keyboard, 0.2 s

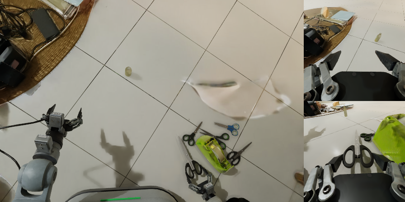R 369 1050 -185, -34 53 78, 92 0 40, 89. L -224 851 112, 10 59 80, 99 1 -12, 101. Camera 1090, 14 98 16, 99 -14 0

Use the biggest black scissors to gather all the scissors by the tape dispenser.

R> a1 f9 w4 x41
